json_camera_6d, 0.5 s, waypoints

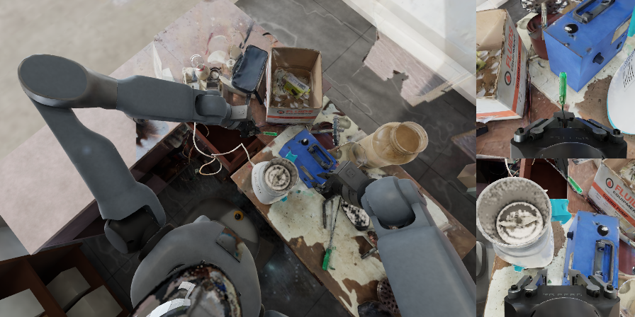R 258 70 714, -16 -4 99, 68 -72 8, 31. L 88 -105 876, 57 15 81, -10 99 -11, 3. Camera 1000, 0 -21 -98
{"right": {"position": [0.258, 0.070, 0.714], "rotation": [-0.711, -0.687, -0.147, 0.684, -0.725, 0.081], "gripper": 0.031}, "left": {"position": [0.088, -0.105, 0.876], "rotation": [0.816, 0.022, -0.578, -0.105, 0.988, -0.110], "gripper": 0.003}}

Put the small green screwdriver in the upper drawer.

{"right": {"position": [0.312, 0.175, 0.795], "rotation": [-0.429, -0.855, -0.291, 0.886, -0.461, 0.049], "gripper": 0.031}, "left": {"position": [0.006, -0.103, 1.062], "rotation": [0.876, -0.038, -0.482, -0.006, 0.996, -0.089], "gripper": 0.000}}
